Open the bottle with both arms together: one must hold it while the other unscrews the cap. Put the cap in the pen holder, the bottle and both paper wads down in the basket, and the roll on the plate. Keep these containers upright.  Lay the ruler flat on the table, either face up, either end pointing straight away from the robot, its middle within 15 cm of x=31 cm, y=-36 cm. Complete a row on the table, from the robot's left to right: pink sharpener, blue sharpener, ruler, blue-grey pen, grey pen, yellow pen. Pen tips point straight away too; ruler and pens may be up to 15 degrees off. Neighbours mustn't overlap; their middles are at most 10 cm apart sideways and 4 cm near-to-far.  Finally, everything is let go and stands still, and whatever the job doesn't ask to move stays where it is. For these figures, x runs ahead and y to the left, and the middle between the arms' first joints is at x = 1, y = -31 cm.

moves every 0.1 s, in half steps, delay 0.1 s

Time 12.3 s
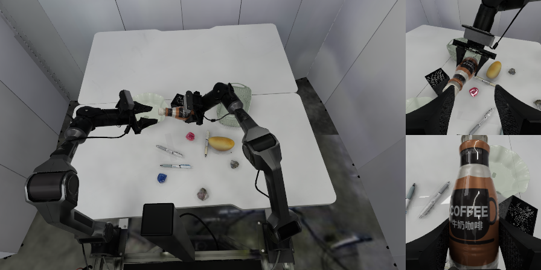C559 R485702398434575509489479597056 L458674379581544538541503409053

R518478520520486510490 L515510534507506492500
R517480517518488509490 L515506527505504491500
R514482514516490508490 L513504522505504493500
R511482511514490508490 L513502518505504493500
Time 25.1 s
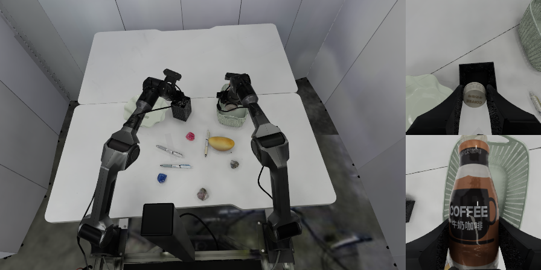C559 R535706419497593537599507490056 L473702424521584550589504455031

R520500503500506494490 L518502515511508506490
R518500503500504494490 L517498511510506502490
R516500502500504496490 L514498508508506501490
R515500501 L514498508506506500490
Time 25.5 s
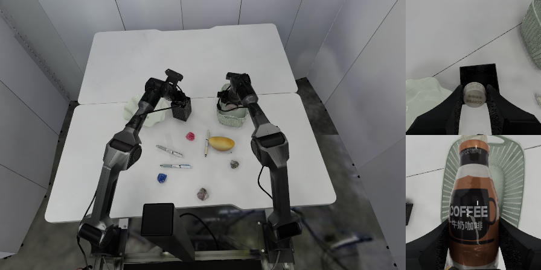C559 R536706419498593537599507487056 L473705425519584550588507454031

R515500501 L515488510508506501490
R513500501 L514488508508504501490
R508500501 L509500504
R504500500 L504508501
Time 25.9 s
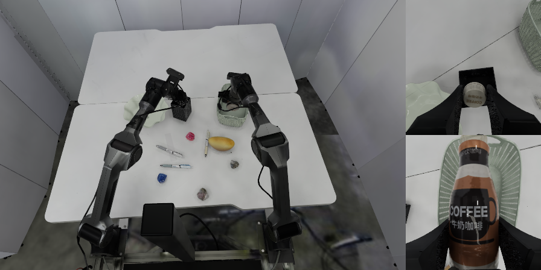C559 R537706419500593537599505487056 L475702426520582553587509452031

L499506502
L497506501
L498504499
hold
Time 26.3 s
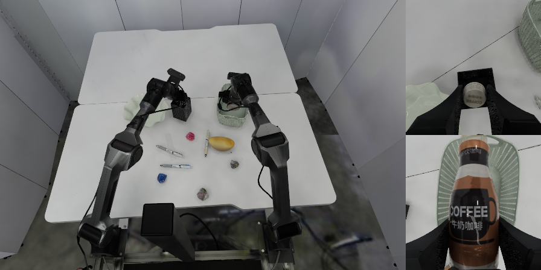C559 R538706419500593537599505486056 L475703426520582554587510452031

hold
hold
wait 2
R502512505 L499508502503502499490
R505522508499500497490 L502516501504506500490
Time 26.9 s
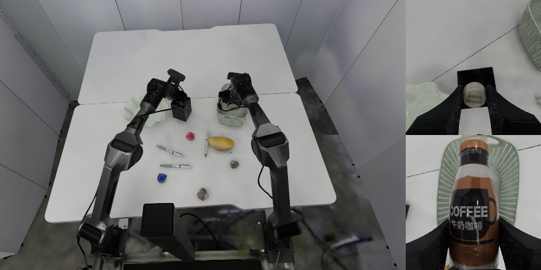C559 R538706419500593537599505486056 L475704426520582553587510452031

R510544514 L503528503507510498490
R510564519497500497490 L503530508509510499490
R508572518494498498490 L504530512508508497490
R504568512493498497490 L503526514506504496490
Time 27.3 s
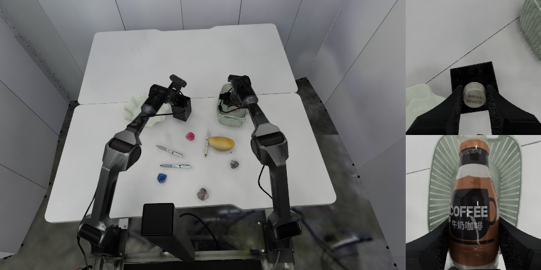C559 R539713420502594534599503485056 L476711425521582553584512447031

R499554508494498498490 L504522512
R496538509496498499490 L500522511
R494526511 L499524508
R495522509500498500490 L498522506
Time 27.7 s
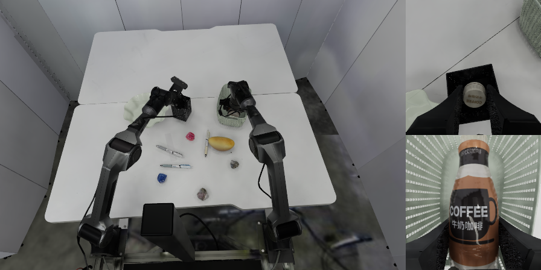C559 R540723420504596529599501485056 L477715427523580555583513446031

R495520507498498499490 L499516504
R495518507 L498512506
R496510505 L497510503
R497510503498498499490 L497508503
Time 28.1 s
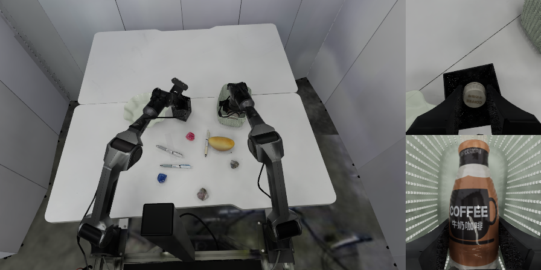C559 R540726421504596528599500485056 L477716428523580556583513446031

R497514503 L497508501
R497518503 L496508500
R497512501498498499514 L496508500497498497514
R497506501498498499513 L497508501497498497506
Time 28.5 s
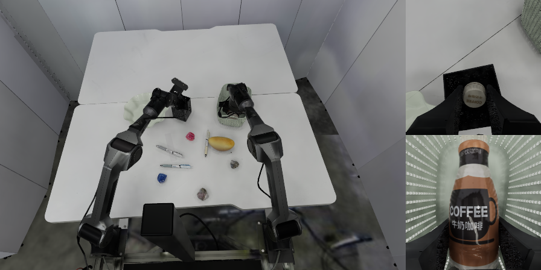C559 R540728421504596527599500485057 L477716428523580556583513446031

R497502503500498500510 L496506500
R497500501 L498506499
hold
hold
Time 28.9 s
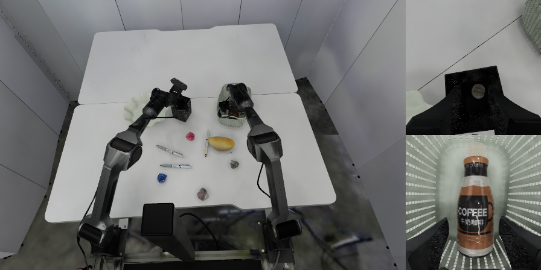C559 R540729421504596527599500485067 L477717428524580555584512447036

hold
hold
hold
hold
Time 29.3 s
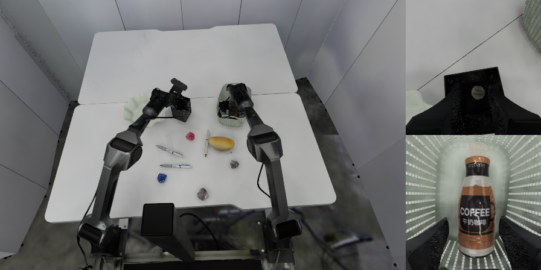C559 R540729421504596527599500485067 L477717428524580555584511447036

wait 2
R500488500502500501500 L500500500500500500490
R500476500506500502500 L500500500500500500490
R500446500509500504500 L499488497500500500495
R499420502516500504500 L496476494
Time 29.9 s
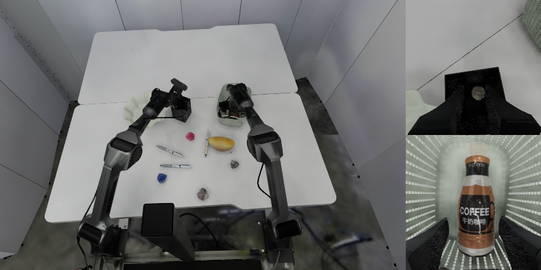C559 R540728421504596527599500486067 L477718428524580555584511447027

R499428504516500504500 L497476492
R502420501518500505500 L497448486
R505412498518500505500 L497422480502502501500
R521414484516500504500 L510418469500510504500
